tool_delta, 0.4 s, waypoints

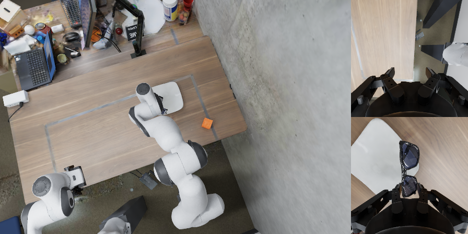R -156 1401 372, 1 100 1, -44 1 -90, 42. L -481 1175 -75, -1 100 1, 36 1 -93, 85. Camera 1477, 0 98 21, 100 0 0

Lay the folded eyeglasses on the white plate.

R507452501499500499460
